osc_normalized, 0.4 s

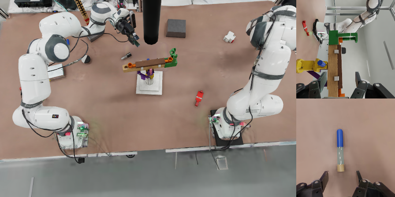R 537 -884 57, -6 -26 -96, -97 25 0, 58. L 435 41 321, -81 -59 1, 1 0 100, 60. Camera -177 11 1164, 29 -1 -96, -6 -100 0

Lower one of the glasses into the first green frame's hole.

[-0.008, -0.026, -0.103, 0.000, 0.000, 0.000, -0.39, 0.000, 0.000, 0.000, 0.000, 0.000, 0.000, -0.42]
